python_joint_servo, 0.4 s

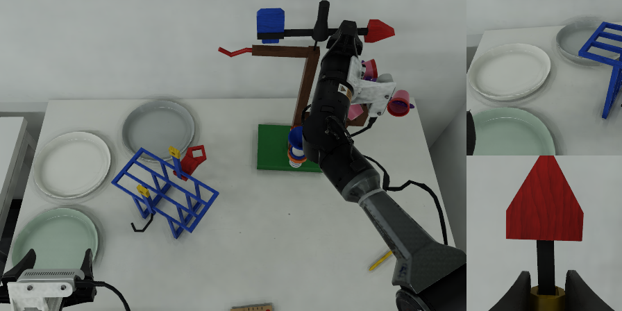R joints 28 102 -92 84 -46 7, 519 -189 401, 96 -28 0, 0 -3 -100, 19. L joints -1 14 -14 2 25 -2, 191 301 208, 93 4 -36, 2 -100 -6, 88. Camera -12 5 912, 50 0 -87, 0 -100 0
right.servo_j([0.496, 1.782, -1.605, 1.473, -0.804, 0.126])
right.gripper.move(0.019)
left.servo_j([-0.023, 0.250, -0.250, 0.031, 0.431, -0.030])
left.gripper.move(0.088)

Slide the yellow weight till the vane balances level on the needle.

right.servo_j([0.489, 1.788, -1.611, 1.491, -0.802, 0.130])
right.gripper.move(0.012)
